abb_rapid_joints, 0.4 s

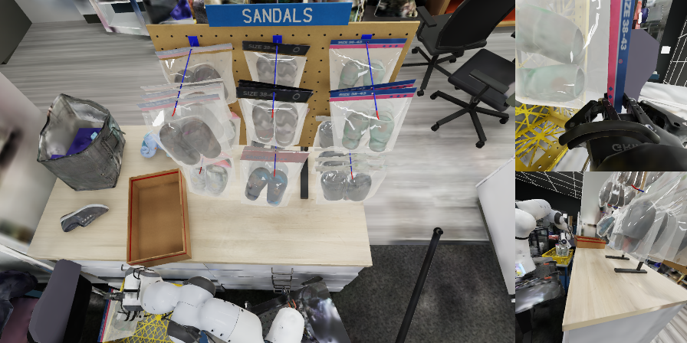R joints 46 66 10 -74 152 155 -84, 483 699 -91, 35 85 -39, 11 38 92, 35. Camera 10 -1 1447, 48 -12 -87, -35 -94 -6
MoveAbsJ [45.8,65.5,10.2,-74.0,152.0,154.9,-83.6], vmax, fine, tool0;
g_MoveTo 34.7;

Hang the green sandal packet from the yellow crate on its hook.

MoveAbsJ [44.8,58.4,11.0,-80.3,152.1,156.0,-83.6], vmax, fine, tool0;
g_MoveTo 0.2;
